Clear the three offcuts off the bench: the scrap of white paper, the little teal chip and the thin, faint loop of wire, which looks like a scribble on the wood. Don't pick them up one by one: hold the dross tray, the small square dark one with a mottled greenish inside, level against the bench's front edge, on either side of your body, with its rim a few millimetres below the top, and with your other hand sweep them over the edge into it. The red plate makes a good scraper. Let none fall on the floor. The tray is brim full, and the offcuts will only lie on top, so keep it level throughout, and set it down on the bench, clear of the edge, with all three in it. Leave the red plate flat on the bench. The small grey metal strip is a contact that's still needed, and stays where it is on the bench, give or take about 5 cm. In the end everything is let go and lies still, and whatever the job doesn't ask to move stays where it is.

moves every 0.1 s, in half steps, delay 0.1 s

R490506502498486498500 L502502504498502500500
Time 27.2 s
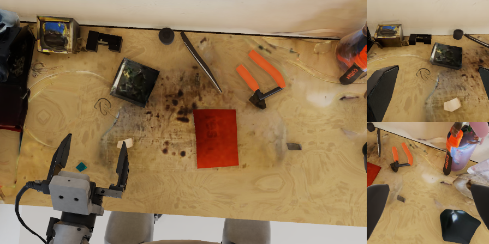C586 R568634252468558575593505536082e569629191 L464654253513528595599499487082e455626169

R478512503494472498500 L504504508
R472516505494462496500 L505508510494502502500
R470518503494458496500 L505508510494502502500
R468520502494458496500e516470493 L505508510492504502500
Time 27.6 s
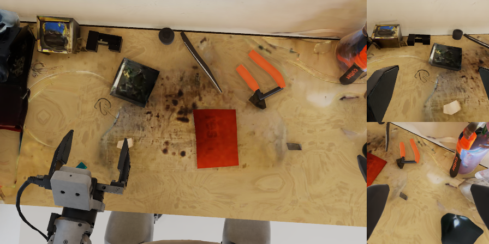C586 R565636253457561567585504552082e570627191 L465655255514529595599499486082e454628171

R466518502492458494500e520462493 L505508510492504502500
R464516504494458496500 L505506510494504502500
R466514506498458496500 L505508510494504502500
R468516502496458496500 L505508510494504502500
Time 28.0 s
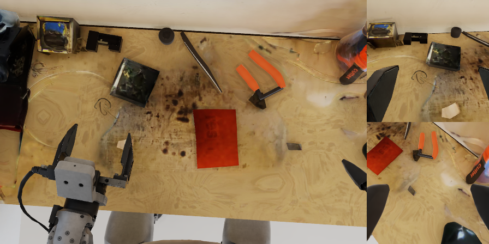C586 R559639254445566551570504571082e574622192 L466656258516533593599499483082e453630173

R470516503496458494500e521466515 L505508510494504502500
R472516503496458494500e523462517 L505508510494502502500
R468514502498458496500 L505506510494502502500
R466514504500460498500 L505506510494504502500e483512517
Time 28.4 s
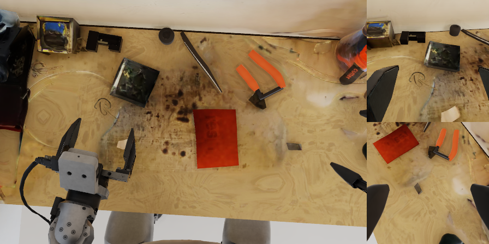C586 R554643254437570533550504587082e577618196 L467657260517535592598499482082e452633175

R468514504500460496500 L505506510494504502500e483510519
R470516503498460494500e518462533 L505508510492504502500
R474518503498460492500e518456537 L505508510492502502500
R470514503500460496500 L505508510494504502500
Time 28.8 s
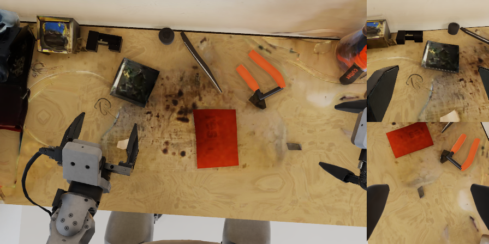C586 R549646255434574515527504596082e580614202 L468658262519539590598499479082e450635179

R468514504502460498500 L504508510494504502500
R468514502500460496500 L504508510494504502500
R472518501498460492500e504472550 L504508510494502504500
R474520501498460492500e502474550 L504508510494502504500
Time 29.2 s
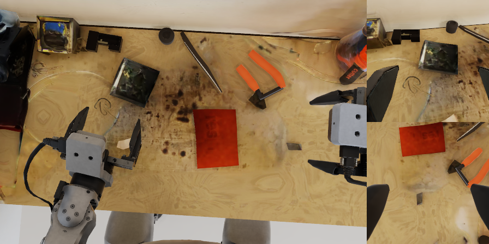C586 R543648256435576500502502600082e581610210 L470659264521541589597499477082e450637182

R474520501500462494500 L503508512494502502500
R470518499500462496500 L504508510494504502500
R476522497500462492500 L504506510494504502500
R478522499500460490500 L502508510494502504500
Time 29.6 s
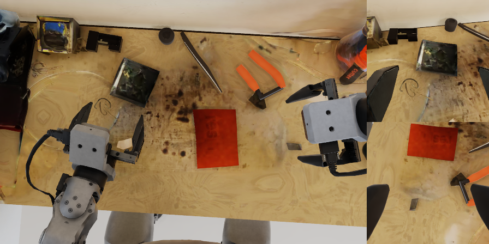C586 R538651257439578486478501598082e580610219 L471660266522544587597499476082e449639185

R480522501500460490500e486510547 L501508512494502504500
R480520503502460490500e486504547 L501508512494502504500e485508525
R480520499502460490500 L503510512492504502500e485506525
R478520501502460492500 L505512510492504502500
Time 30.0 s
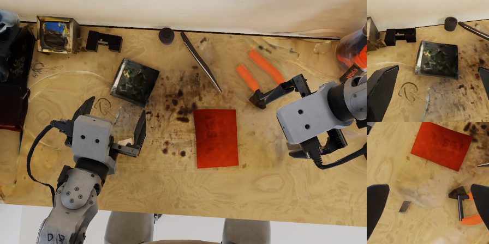C586 R533655257448581472455501589082e577614228 L472661268524547585596499474082e448641189

R478516505506460492500 L504510510494502502500
R480514507508460492500 L502510510494502504500
R480514509508460492500e478496543 L503508512494502504500
R480514509508460492500 L503508512494502504500
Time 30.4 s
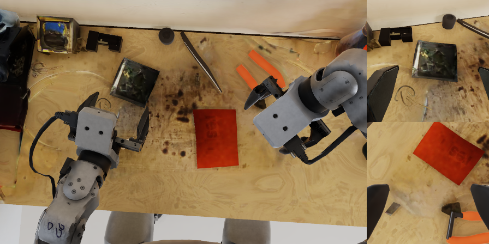C586 R528658258459584463435501576082e572617235 L473662270525550583596499472082e447642193

R478516507506460494500 L503508512494502502500
R476516507508460496500 L503510512494504502500
R476514509508460496500 L503508512494504502500
R476514509510460496500 L501508512494502504500
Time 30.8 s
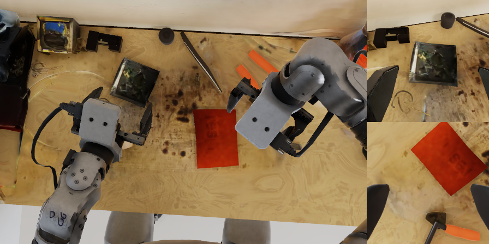C586 R523662258471586457418501558082e567616242 L474663272526553581595499470082e448644197

R477512511510460496500 L499506512494502504500
R486506509508474498500 L500506510
R488504509508476498500 L500504510
R483504511508474498500e475484525 L500504510498500502500
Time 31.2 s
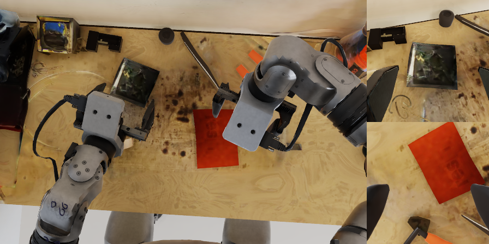C586 R521665258481588455409502542082e562616247 L475664273527555579595499469082e447645200

R481502513508474500500e473480529 L499502512e491500520
R483504511506476500500 L502504510496502502500e489500519
R480502505504478502500 L502502510
R480500509508478502500 L502502510
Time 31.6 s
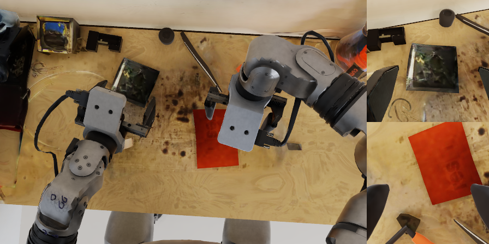C586 R518667259489589455404502527082e558615250 L475665275527557578595499468082e447645202

R485498513510480500500 L498504508498502502500
R485498513508482502500e479474519 L498502508
R485496513508484502500e479470521 L500500508498502502500
R486498507504486502500 L500500510
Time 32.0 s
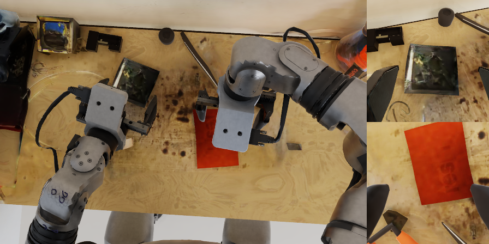C586 R517668261495591459401502516082e554615252 L476665275528558577594499467082e447645204

R484498503502486504500 L498500510
R484494509504488504500 L498500508
R485492511506488502500e481476513 L500500508500500502500
R487494511506490502500e483470515 L500498508
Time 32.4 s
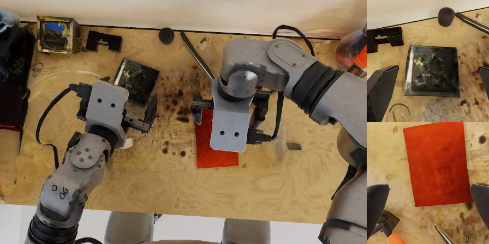C586 R515669260497591458400501509082e551613254 L476666276528559576594499466082e447645205

R490496507504492502500 L498498508
R488496503502492504500 L498498508498500502500
R486494507504490504500 L498498508
R483492511506490504500 L498498508
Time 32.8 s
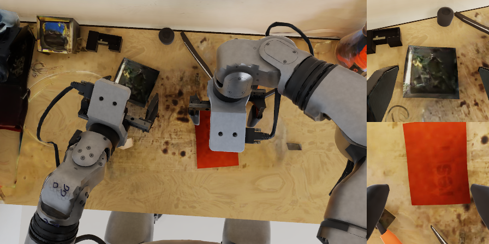C586 R514670260499591458400501504082e549610256 L476666276528560575594499465082e447645206

R485494513506490502500e479480511 L496500508
R487492513506490502500e479478511 L498498510
R490494509504490502500 L498498510
R486494505502490504500 L500496510502500502500
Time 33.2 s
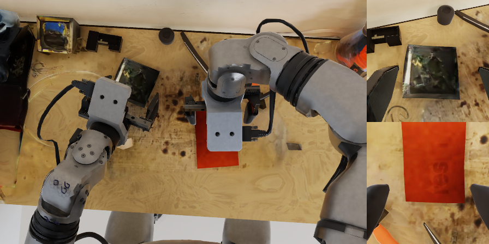C586 R513670261502592460400501498082e546609257 L476667277528560575594499466082e447645207

R486492509504492504500 L500496510
R489492511506494502500 L498496508
R491490512506498502500 L496498506
R491490512 L496496506
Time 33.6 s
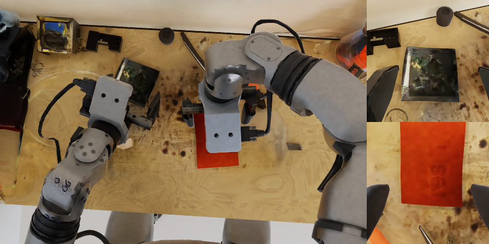C586 R512671260503592460400501494082e545610257 L477666277528560575594499465082e447645207

R491490512 L496496506
R493490512 L496496506
R493488512 L496496506
R493488512 L496496506
R493490512 L496496506
R491490512 L496498506
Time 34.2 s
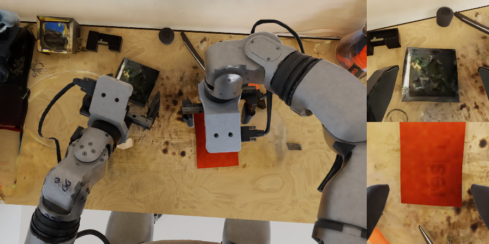C586 R512671260503592460400500495082e545610257 L477666277528560575594499465082e447645207

R491490512 L498498504
R491488512
R493488512
R494488510
R491498512 L496510506
R491508514 L493520512
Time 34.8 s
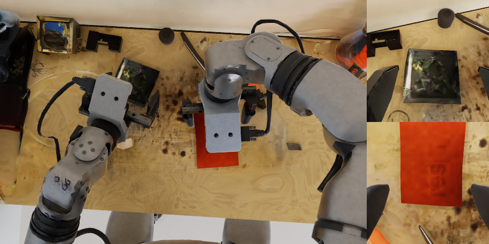C586 R512671260503592460400500495082e545610257 L476666278528560575594499466082e447645208

R491516516 L493526512
R495516514 L496528506
R495510512 L498518504
R495508512 L498520500
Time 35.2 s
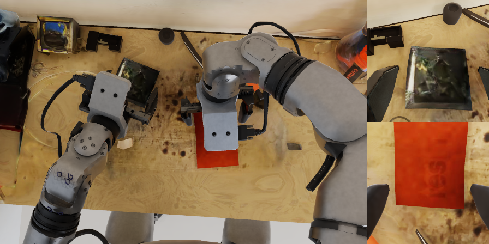C586 R512675261502592461400500495082e543612257 L475671280528560575594499466082e447645208

R494508510 L500520500
R496506510 L500520498
R496504510 L500518498
R494506508 L500516498
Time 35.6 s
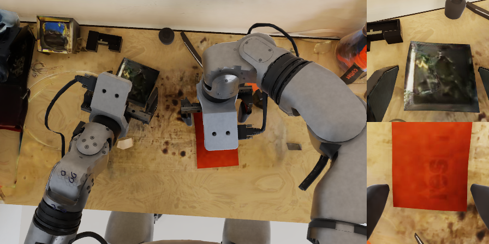C586 R512676261502592460400499493082e542613257 L475673280527560575594500466082e447645207

R496506510 L500512498
R496506510506504500500 L500506498
R496506510506504500460 L500504496498502500460
R496506508506504500460 L500502496498502500460
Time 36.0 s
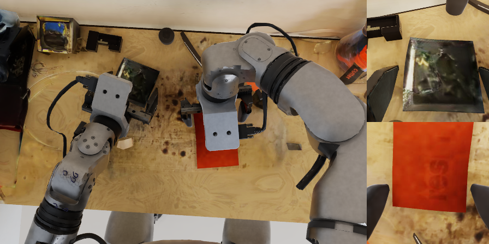C586 R512676261503592461400500492075e542614257 L475675280528560575594500466070e447645207

R490502507504504502460 L500502498500500500460
R492502508504504500460 L500502498500500502460
R492502506504504502460 L500502498500500502460
R492496506504506502490
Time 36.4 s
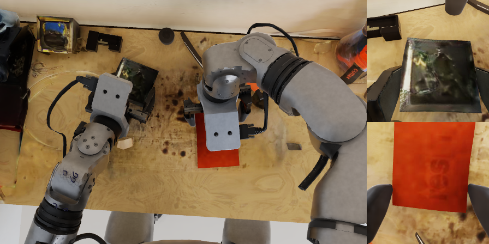C586 R512676261503592461400500491075e542613257 L475675280528560575594500466070e447645207

R492492506
R492488506
R492486506
R492482508
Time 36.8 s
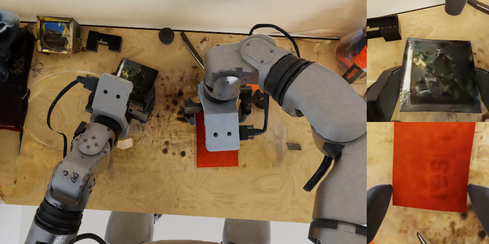C586 R512676261502592462400500494075e543613257 L475675280528560575594500465070e447645207

R490480507
R490480507
R490480509
R490480509
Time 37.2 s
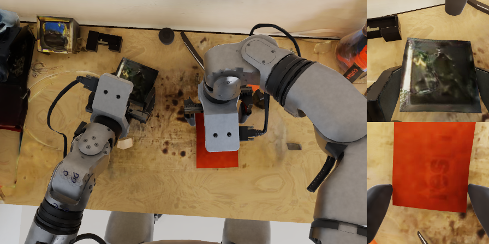C586 R512675261503592461400500494075e544612257 L475675280527560575594500465070e447645207

R490478509
R490478509
R490478509
R490480509
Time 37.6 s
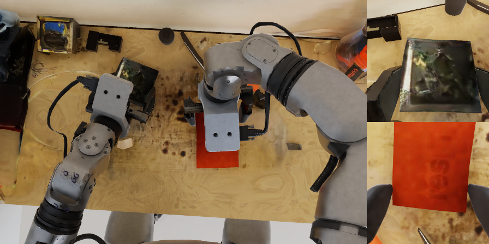C586 R512674261503592461400501494075e544611257 L475675280527560575594500466070e447645207

R490480509
R490478509e494476506
R490478509e494476506
R492484508
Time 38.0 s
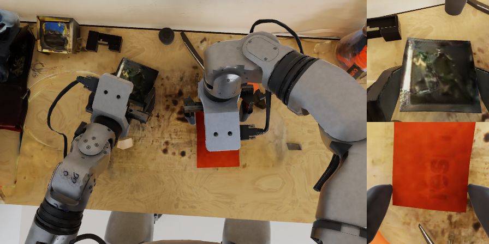C586 R512672262503593462400501494075e544610257 L475675280527560575594500466070e447645207

R492488506
R490488507
R490488507
R490488509
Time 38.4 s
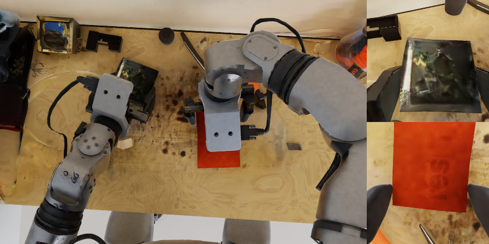C586 R512672261503592462400501494075e544609257 L475675280527560575594500466070e447645207

R490488509
R492488510
R490488509
R490488509
R490488509
R490488507
R490488507
R492490506
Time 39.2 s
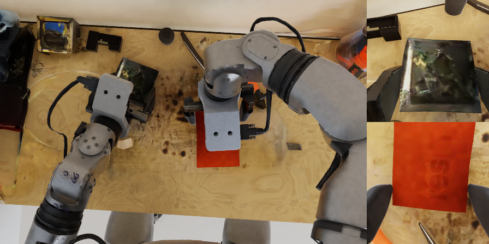C586 R512672262503592462400501494075e544609257 L475675280527560575594500466070e447645207

R492490506
R492490506
R494494504
R496496504
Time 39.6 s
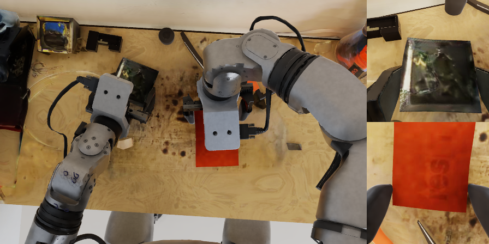C586 R512671262502593462400500494075e544608257 L475675280527560575594500466070e447645206

R496496504
R496496504
R496494504
R496496504
R496496504
R496496504
R496496504
R496496504
R496494506494514502490 L498490494
R494494506488530501490 L495480490
R492494504484540501490 L493470488500498498490
R494498502482544501490 L490464492
R496498502482544503490 L492460492508496498490
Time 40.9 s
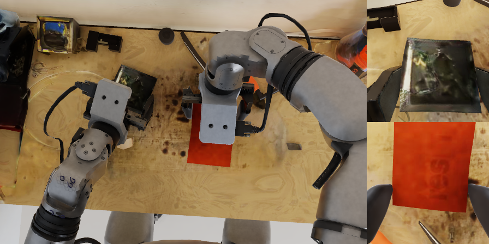C586 R510670262493589455401499514075e545609257 L474674275527564572594499466070e446645204

R496496504482544503490 L493460490510496498490
R492496504482544505490 L491468488510496498490
R490496504482544507490 L491472488510496496490
R488496503484544509490 L491476488510496496490
